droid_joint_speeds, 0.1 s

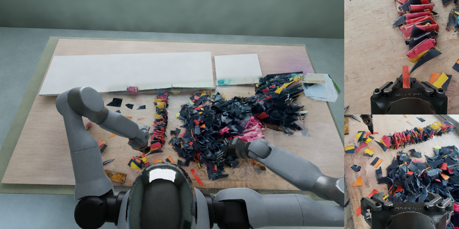R joints -77 -19 5 124 58 -9 -24, 315 -255 168, 26 52 -82, 90 -43 1, 101. L joints 133 74 -51 -116 -160 10 -24, 324 144 51, 2 0 -100, -33 -94 -1, 15. Camera -15 -10 1230, 46 -1 -89, 2 -100 2

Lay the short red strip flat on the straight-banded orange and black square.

[0.00, 0.00, 0.00, 0.00, 0.00, 0.00, 0.00, 0.00, 0.50, 0.06, -0.97, 0.09, -0.30, -0.16, -0.96, 1.00]
